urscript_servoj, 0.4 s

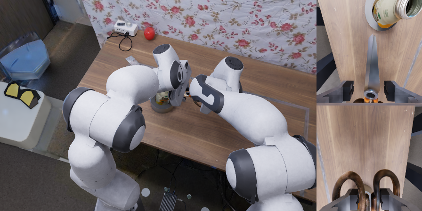R joints 38 8 -13 -126 19 137 147, 502 6 236, 1 21 -98, -100 1 -1, 28. L joints -9 2 -2 -134 -35 135 -31, 498 100 234, 0 -42 -91, 100 1 0, 45. Camera -143 2 1225, 47 17 -86, 33 -94 0
servoj([0.6547, 0.1316, -0.2243, -2.2004, 0.3276, 2.3987, 2.5623]) # right
rq_move(162) # right
servoj([-0.1592, 0.0295, -0.0418, -2.3347, -0.6186, 2.3594, -0.5438]) # left
rq_move(109) # left

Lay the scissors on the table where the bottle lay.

servoj([0.6540, 0.1363, -0.2245, -2.2037, 0.3283, 2.4022, 2.5594]) # right
rq_move(176) # right
servoj([-0.1577, 0.0296, -0.0403, -2.3323, -0.6186, 2.3605, -0.5439]) # left
rq_move(107) # left
